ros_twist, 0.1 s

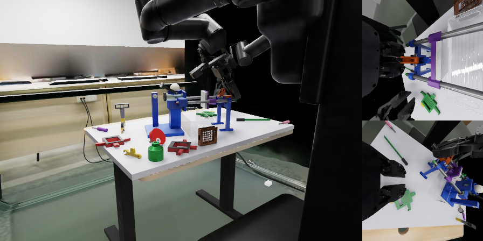R 468 -180 81, -33 50 -80, 93 34 -17, 23. L 307 -98 140, -18 -46 -87, 93 -37 0, 15. Camera -407 690 313, 79 -55 -26, -57 -82 0

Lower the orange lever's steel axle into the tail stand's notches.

right_twist: {linear: {x: 0.000, y: 0.000, z: 0.000}, angular: {x: 0.00, y: 0.00, z: 0.00}}
right_gripper: {position: 0.023}
left_twist: {linear: {x: -0.001, y: -0.001, z: -0.021}, angular: {x: 0.00, y: 0.00, z: 0.00}}
left_gripper: {position: 0.000}
